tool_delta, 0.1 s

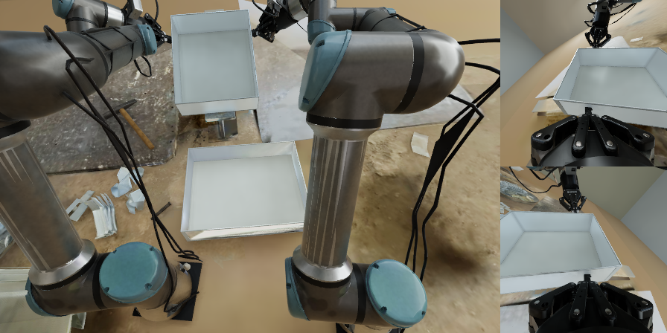R 1 467 907, -71 60 37, 6 -47 88, 0. L -295 462 874, 62 61 50, 23 47 -85, 0. Camera 766, -3 81 58, 100 3 0

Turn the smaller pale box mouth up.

R490504522491502492501 L488495520509503509501
